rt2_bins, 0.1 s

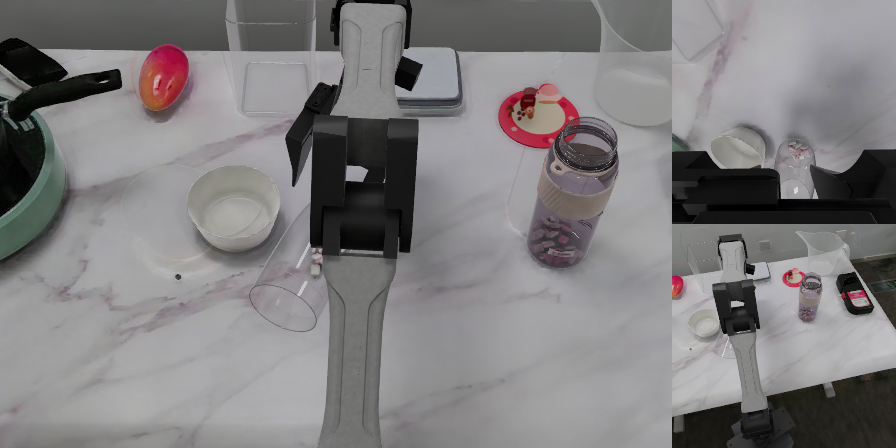R 409 -112 81, 3 21 -98, -64 -75 -18, 74. Camera -285 103 941, 59 -19 -79, -31 -95 0

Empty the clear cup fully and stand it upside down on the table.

0 127 126 128 123 129 128 0
